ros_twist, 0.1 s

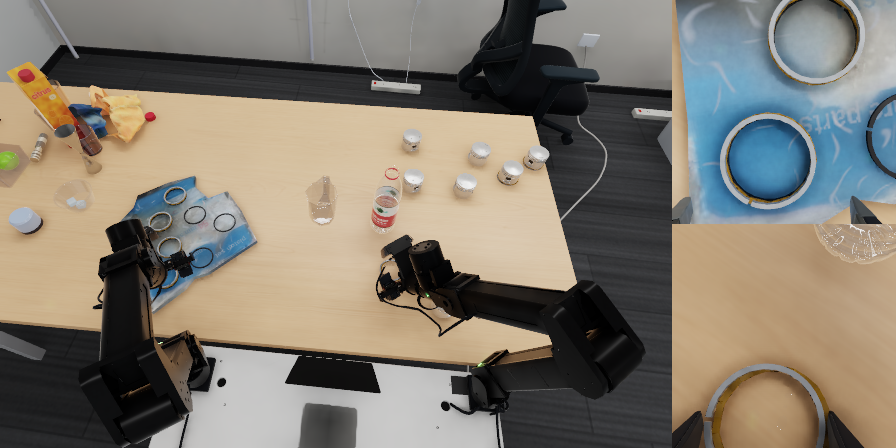R 260 -118 14, 55 39 -74, 58 -81 0, 57. L 191 415 57, 36 22 -91, 52 -86 0, 72. Camera -158 1 867, 54 3 -84, 6 -100 1

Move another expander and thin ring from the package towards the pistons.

right_twist: {linear: {x: -0.001, y: -0.004, z: 0.040}, angular: {x: 0.00, y: 0.00, z: 0.00}}
right_gripper: {position: 0.045}
left_twist: {linear: {x: 0.000, y: 0.000, z: 0.000}, angular: {x: 0.00, y: 0.00, z: 0.00}}
left_gripper: {position: 0.072}
